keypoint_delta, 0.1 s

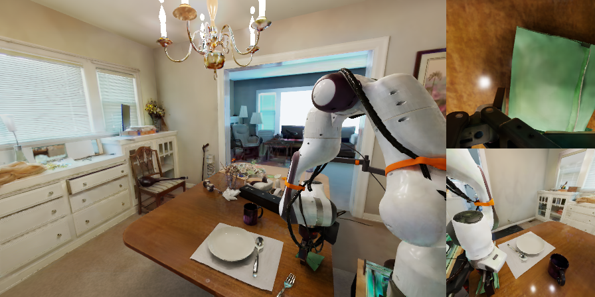R 349 620 656, 1 100 0, -62 1 -79, 87. Camera 627, 0 21 98, 100 1 0

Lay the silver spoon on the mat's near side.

R502488499499502497498500498
